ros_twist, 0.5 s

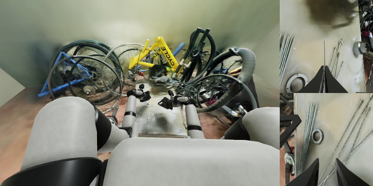R 513 -96 340, 44 55 -71, -1 -79 -62, 24. L 588 -14 338, 49 -58 -65, -8 -77 63, 2. Base. Camera 66 64 935, 69 1 -72, 3 -100 0

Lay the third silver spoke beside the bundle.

right_twist: {linear: {x: -0.027, y: -0.130, z: -0.024}, angular: {x: -0.48, y: 0.02, z: -0.01}}
right_gripper: {position: 0.024}
left_twist: {linear: {x: 0.041, y: 0.087, z: -0.025}, angular: {x: 0.67, y: -0.07, z: -0.22}}
left_gripper: {position: 0.000}
cmd_vel: {linear: {x: 0.000, y: 0.000}, angular: {z: 0.000}}
